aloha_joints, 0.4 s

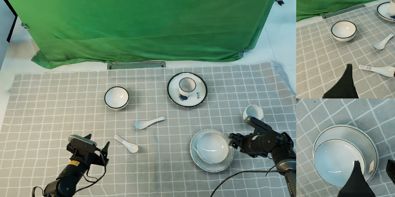R joints -9 79 -43 12 45 10, 251 -283 101, 19 18 -96, -42 -87 -25, 43. L joints -2 44 -23 -36 23 49, 246 234 179, 77 -26 -58, -37 -93 -7, 66. Camera 30 37 971, 44 2 -90, 1 -100 -2
[-0.032, 0.776, -0.400, -0.627, 0.394, 0.859, 0.67, -0.149, 1.372, -0.744, 0.208, 0.789, 0.178, 0.43]

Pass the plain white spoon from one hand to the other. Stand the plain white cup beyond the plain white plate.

[-0.121, 1.148, -0.628, -0.764, 0.473, 1.148, 0.66, -0.059, 1.430, -0.810, -0.115, 0.600, 0.540, 0.44]
